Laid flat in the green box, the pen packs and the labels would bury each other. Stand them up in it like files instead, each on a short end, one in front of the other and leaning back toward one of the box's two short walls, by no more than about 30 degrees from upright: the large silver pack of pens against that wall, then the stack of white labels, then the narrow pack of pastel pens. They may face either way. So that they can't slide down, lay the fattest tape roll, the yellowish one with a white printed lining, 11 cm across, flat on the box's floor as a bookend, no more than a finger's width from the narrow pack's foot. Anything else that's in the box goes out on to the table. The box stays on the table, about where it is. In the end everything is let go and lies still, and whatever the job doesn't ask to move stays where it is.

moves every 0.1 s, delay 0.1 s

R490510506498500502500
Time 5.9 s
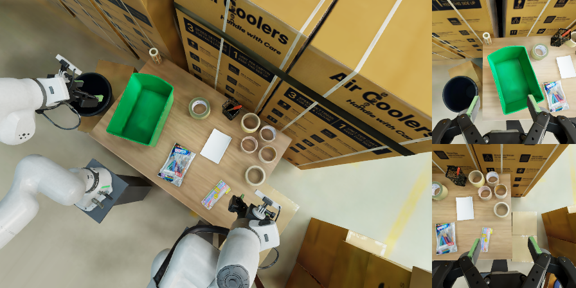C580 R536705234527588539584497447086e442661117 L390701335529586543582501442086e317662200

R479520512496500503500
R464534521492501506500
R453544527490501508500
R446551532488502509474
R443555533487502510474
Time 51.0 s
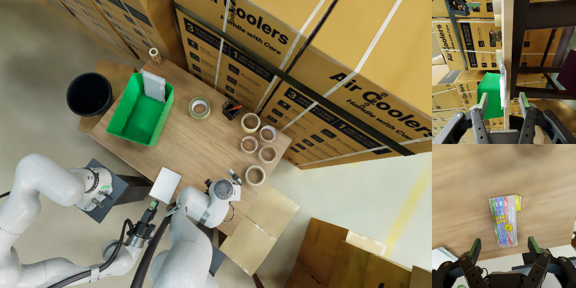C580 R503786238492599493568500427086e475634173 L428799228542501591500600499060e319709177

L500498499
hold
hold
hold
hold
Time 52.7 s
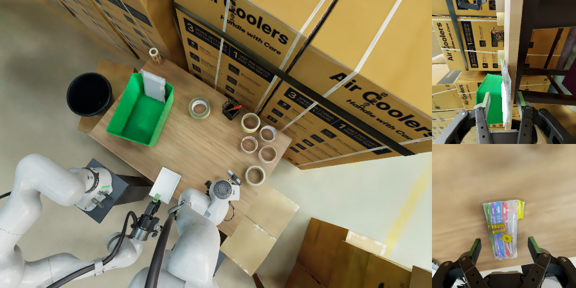C580 R503797237493599492571499429086e482636185 L432798237542499591502600500050e320713177

R503513507 L502503505499499503500
R503509506 L501504503499499503500
R504507505 L500504503499499503500
R504506505501499500460 L500503503500499503460
R504506504501499500460 L499503503500499503460
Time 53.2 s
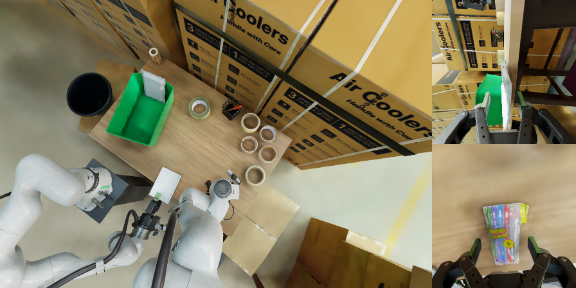C580 R503800237493599492571500430083e485637189 L433798238542499591502600500047e320713176

R503506504501499500460 L499503503500499502460
R502505502500500500460 L499503502499499502463
R502503501500500500460 L499502501499499501471
R501502500500500500460 L498502501499499501480
R500501499500500500460 L497501500500499501489
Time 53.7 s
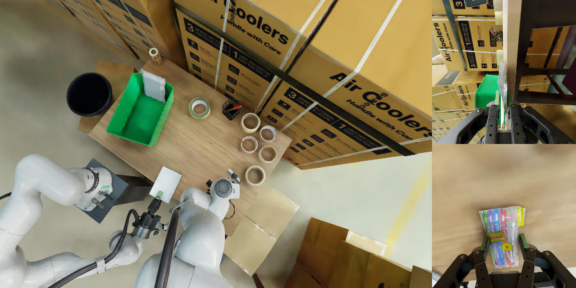C580 R504801238493599493572500430057e487638190 L434799239541500591500600500010e321713176

R499501499500500500460 L497501499500500500492
L497501499500500500492
L497501499500500500492
L498500499
hold
hold
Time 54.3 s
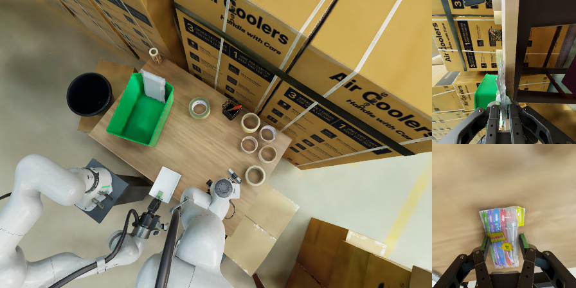C580 R504801239493600493571500430057e487638190 L433799239541500591499600500009e321713176

hold
R499494499 L499498500
R499486499 L499496500
R499480499 L499490500
R499474498 L499484500
R499474498 L500468500499500500492
R498476497 L501453499
R497481496 L500435499497501502492
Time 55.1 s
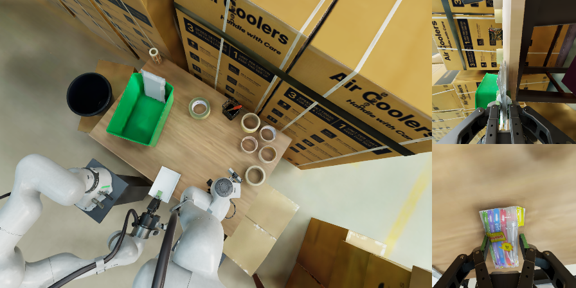C580 R505798239493600493572500430057e485637188 L433796240540501592500600499009e320710177

R496485495 L499423499495501503492
R495488495 L496414503492501505492
R494489494 L493410506489501507492
R494490494 L491413511487501508492
R494490494 L489418515485501509492
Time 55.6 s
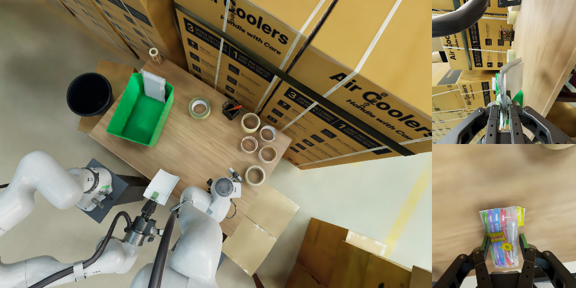C580 R505796239494600493571500430057e483636186 L435767239539508592500600491009e311691185

R495490496 L488426519484501510492
R496491498 L488431521484502510492
R497493499 L488435524484502510492
R498497500 L488436526484502510492
L487436531482502510492
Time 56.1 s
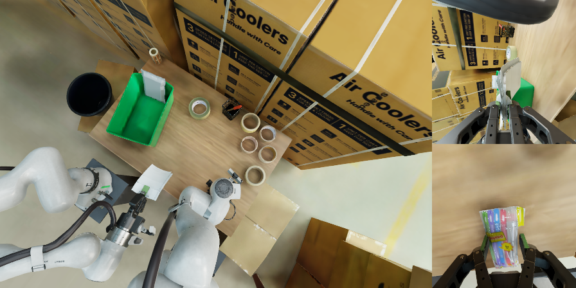C580 R504793238493599493571500430057e481635182 L432739246536532588491595469009e300670208

R499501501 L488433535480502509492
R493498507 L486432545477502509492
R486494513500499501490 L485432552475502509492
R470488523 L482439561472502509492
R457483532500499500490 L480445567470502510492
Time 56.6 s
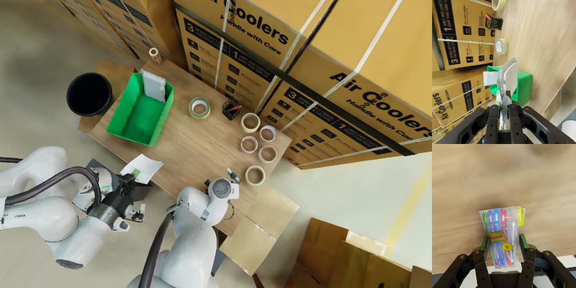C580 R500792239493599493573501431057e478635180 L427717265527566570478575437009e291665227

R441482536500499500490 L479456573469502511492
R430484536500499499490 L480463579469501511492
R423492530 L481475584469500512492
R420499524499500500490 L484484587469500513492
R420508515 L488497588470500514492
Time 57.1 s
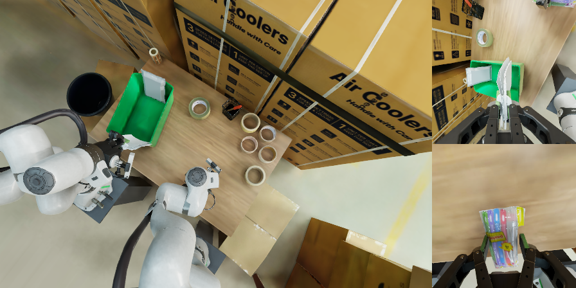C580 R478787249494600493576501435057e473635179 L419709289518590539471543415009e292662235

R420514510499501501490 L491506589471500514492
R426520507 L495516588473500514492
R432523506499502502490 L498522587474500514492
R445522506 L501528585477500512492
R456521506 L504533583479500511492
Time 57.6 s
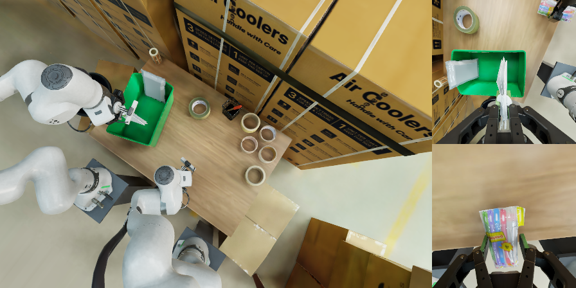C580 R451790249495600493578500437057e469636182 L412716320505600504468506405009e311645248

R472516508 L509538579483501510492
R483513509 L512542576485501509492
R490509510 L516545570490502507492
R493507510 L518547567493502506492
R494506510 L518548558497502504492
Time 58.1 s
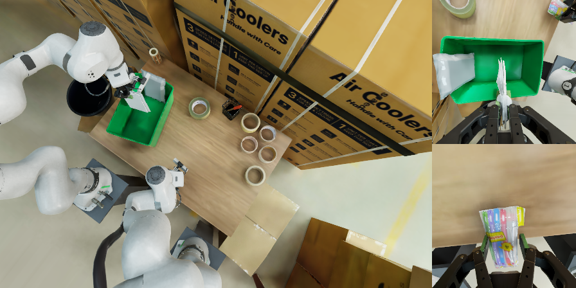C580 R443793248493599491578500437057e469637188 L412737346496598480470479407009e347636266

R494506510 L517549550500502503492
R495506508 L514546538502502502492
R497505505 L511542530502502500492
R499504503 L508532523502502499492
R501502502 L506523519502502498492
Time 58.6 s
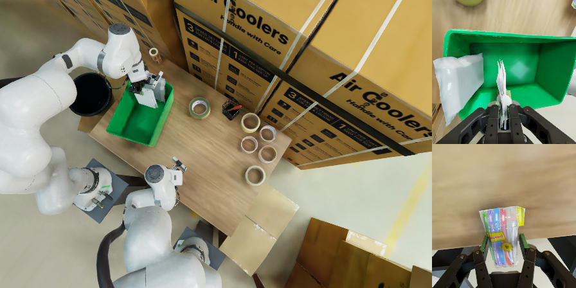C580 R442794250493599492576500436057e470638191 L416756355491597478471476407009e371640273

R502500501 L506509516502502498492
R502498500 L507499513502502497492
R502498499 L508492512502502497492
R502498499 L508489511502502496492
R502498499 L507489510502501496492
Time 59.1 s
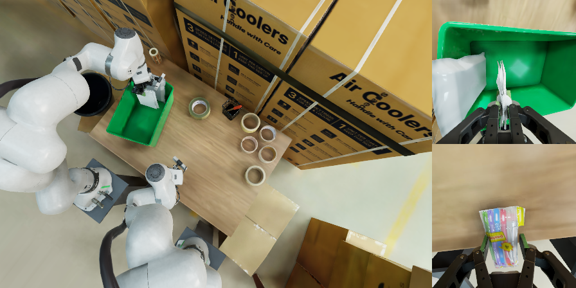C580 R442795251492599492576500435057e471638193 L415763357490597478471476407009e378642276

R502498499 L507490509502501496492
R501498499 L506491507502501497492
R501498499 L504494504
R501498499 L503496500
R501498499 L501498498
